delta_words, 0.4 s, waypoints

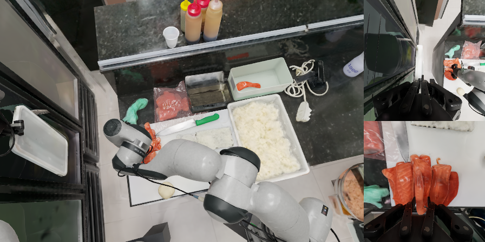R -250 1091 229, 0 100 0, 18 0 -98, 39. L -538 691 196, -4 99 15, 97 0 24, 5. Camera 1144, 0 95 32, 100 0 0

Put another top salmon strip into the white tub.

R right 15 up 3 near 1 ccw 1 close 15 L right 0 close 4
